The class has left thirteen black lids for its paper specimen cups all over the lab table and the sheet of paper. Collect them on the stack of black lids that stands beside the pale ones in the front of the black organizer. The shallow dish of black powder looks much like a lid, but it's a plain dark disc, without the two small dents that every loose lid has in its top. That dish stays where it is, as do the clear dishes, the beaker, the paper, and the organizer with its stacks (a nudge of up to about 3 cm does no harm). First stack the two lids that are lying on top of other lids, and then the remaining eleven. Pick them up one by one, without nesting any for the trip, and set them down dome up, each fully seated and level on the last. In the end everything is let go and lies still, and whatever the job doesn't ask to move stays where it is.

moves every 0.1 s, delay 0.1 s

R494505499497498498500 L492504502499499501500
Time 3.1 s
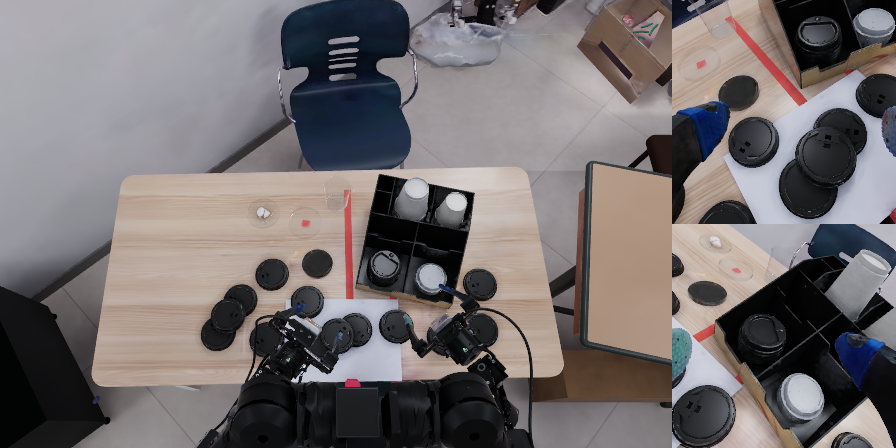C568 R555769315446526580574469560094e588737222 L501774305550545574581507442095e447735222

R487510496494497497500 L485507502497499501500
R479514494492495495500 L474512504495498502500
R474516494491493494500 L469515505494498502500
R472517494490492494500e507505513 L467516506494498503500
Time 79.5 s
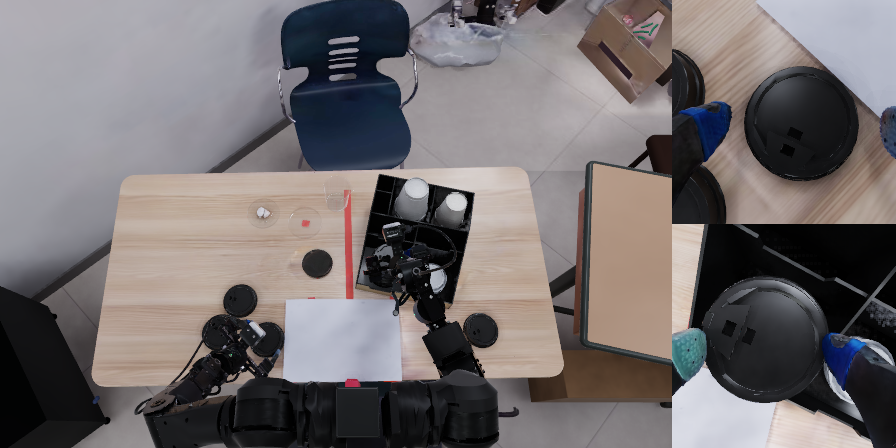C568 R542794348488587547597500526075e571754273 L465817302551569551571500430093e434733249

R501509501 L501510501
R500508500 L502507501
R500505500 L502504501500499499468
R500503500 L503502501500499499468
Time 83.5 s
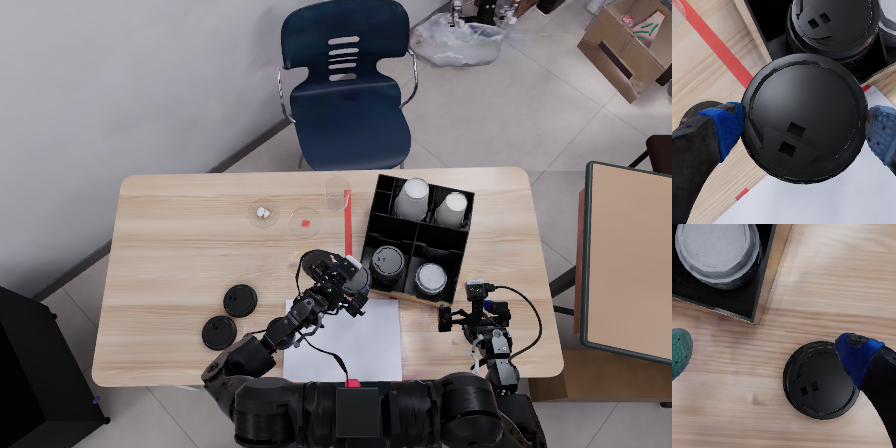C568 R588802319495582557600499510094e592744237 L521789335549568554575499434074e456751268

R516506489 L517494510
R512506490 L514497508
R511505492500501500500 L513499507
R509504493 L512501506
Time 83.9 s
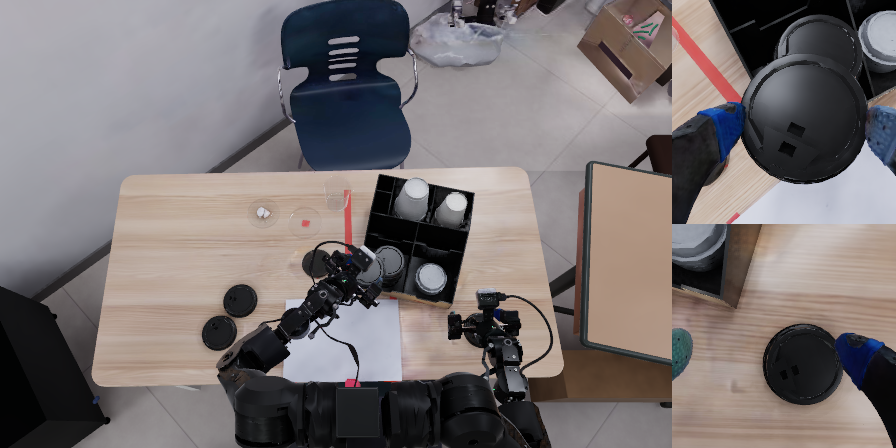C568 R594804316497582557600499507094e593742234 L528787339549568554575499434074e462752274

R507504494 L509501505
R507503495500501501500 L508501504
R504503496 L504500503
R504503496 L503503501501500501490
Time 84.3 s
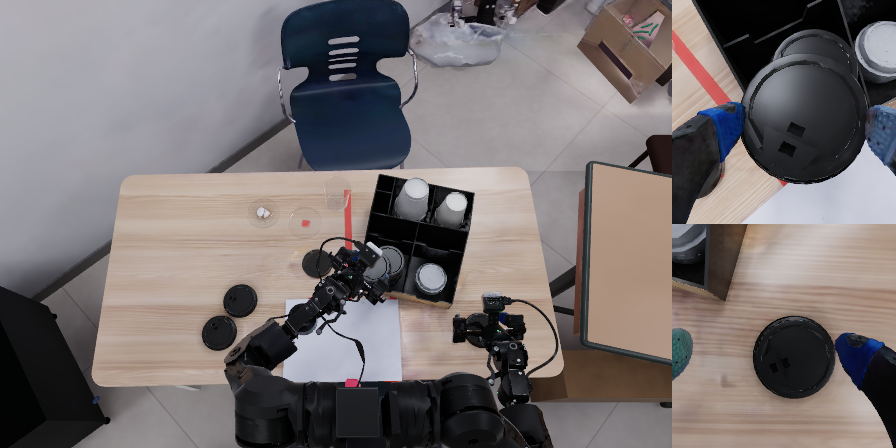C568 R597805314497582558600500506094e593741233 L531787341549568554575499434074e465752276

R505503496 L503506501
R507504495 L505508500
R505503496 L504506501
R502502497 L502503500
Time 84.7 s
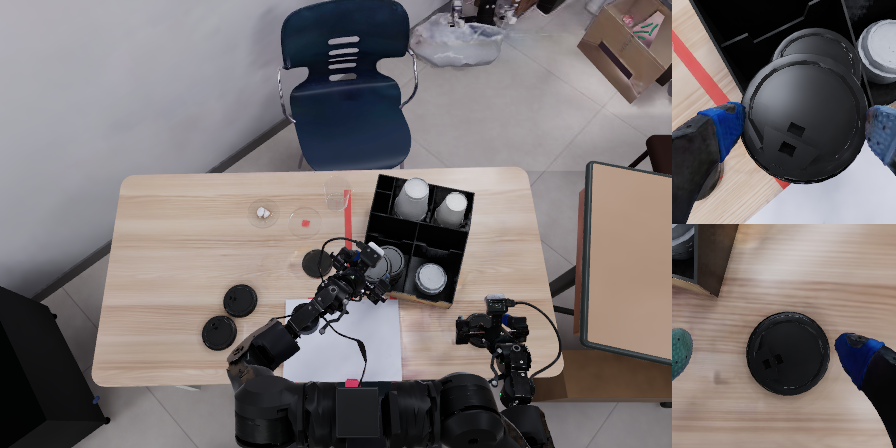C568 R598806313497582558600500506094e594740233 L531789341548569555576500435074e466752276

R501501498 L502501500
L502500500
L502500500
L502501499
L502500499
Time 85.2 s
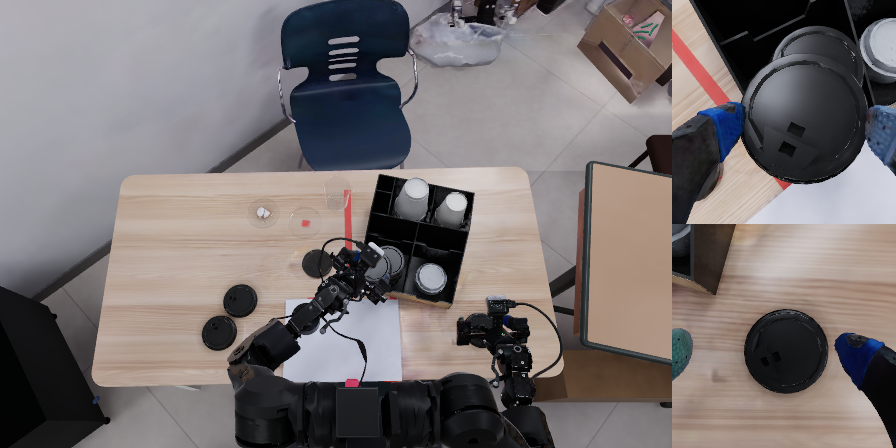C568 R599806313497582558600500506094e594740233 L531790341548569555576500435074e466752276

hold
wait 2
R504508498 L508500506
R508516496 L515501511
R509524493 L520500515
